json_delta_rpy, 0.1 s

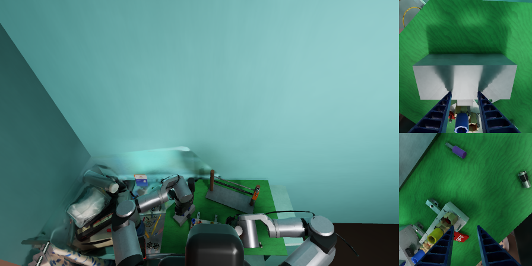R 290 -134 167, 33 10 -94, -81 -48 -34, 35. L 396 113 142, 2 3 -100, 78 -63 0, 39. Camera -65 0 1267, 71 3 -71, 2 -100 -2

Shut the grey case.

{"right": {"position": {"x": 2.9, "y": -9.6, "z": -2.5}, "rotation": {"roll": -1.2, "pitch": -1.1, "yaw": 3.8}, "grip": 0.35}, "left": {"position": {"x": -1.4, "y": 0.6, "z": 9.2}, "rotation": {"roll": 0.1, "pitch": 0.2, "yaw": -0.1}}}
